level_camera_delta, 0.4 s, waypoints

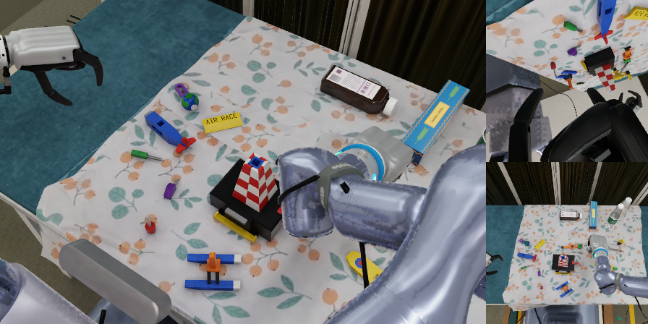R 172 675 447, -42 86 28, 63 6 77, 22, tips -36 73 128, -36 117 134, -33 84 80, -50 84 71, -68 90 65. L -282 657 611, 54 67 -51, 81 -25 53, 53, tips 47 54 130, 50 126 138, 39 83 80, 54 84 68, 70 91 59. Camera 822, 0 82 57, 100 0 0

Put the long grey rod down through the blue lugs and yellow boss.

R589545492482506489499 L500500500500500500508t500500500i500500500m500500500
